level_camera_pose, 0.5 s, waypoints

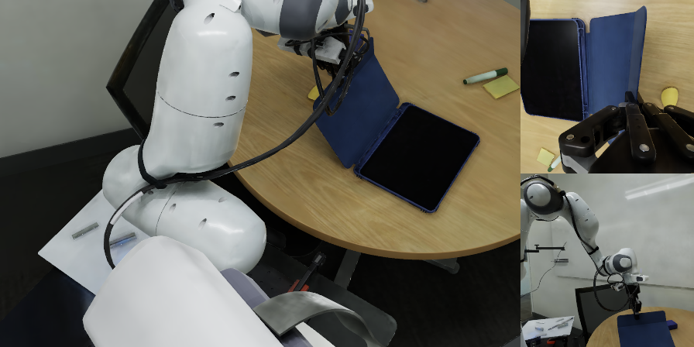R 165 1001 975, 21 97 -8, -81 22 55, 4. Camera 1120, 0 81 59, 100 0 0
R541750494521597492419522555004

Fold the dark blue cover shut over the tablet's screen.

R552743484497600506417494556000
